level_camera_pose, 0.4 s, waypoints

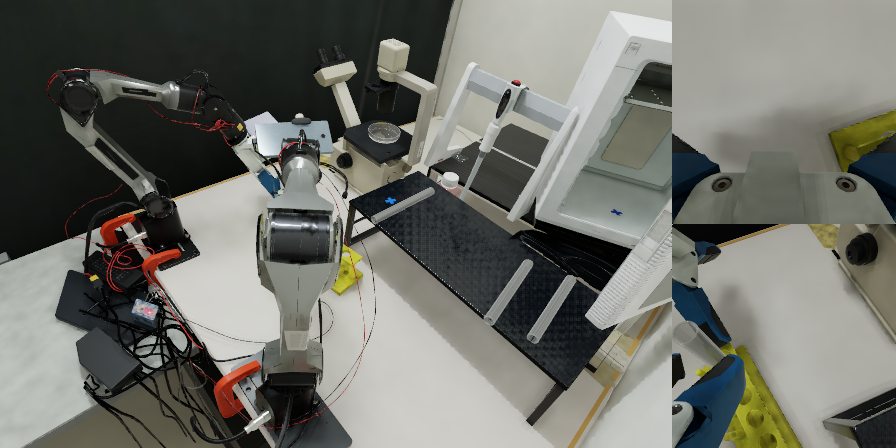R -67 599 781, -14 72 68, 98 -2 22, 41. L -121 691 906, 50 85 18, 46 -8 -88, 142. Camera 761, 5 67 74, 100 -7 0
R483650445486572568598498522041 L470673476550585518546492412142

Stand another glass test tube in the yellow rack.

R494646436498583555580468551042 L468675476547586517545493411142
